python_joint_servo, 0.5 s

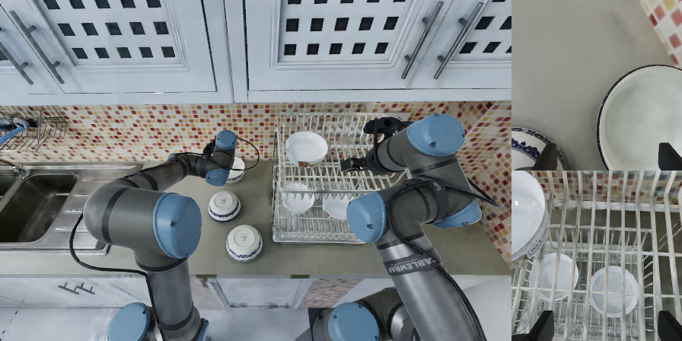R joints -72 -54 -111 -78 84 14, 374 -355 427, 49 2 -87, 3 -100 -1, 88. L joints -100 -113 -102 -43 103 -74, 618 119 103, 27 20 -94, 88 -45 15, 87. Camera -80 -60 983, 63 2 -78, 1 -100 -2
right.servo_j([-1.255, -0.944, -1.929, -1.364, 1.463, 0.249])
right.gripper.move(0.088)
left.servo_j([-1.749, -1.971, -1.779, -0.752, 1.794, -1.284])
left.gripper.move(0.087)

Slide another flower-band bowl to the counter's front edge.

left.servo_j([-1.784, -1.982, -1.690, -0.895, 1.729, -1.751])
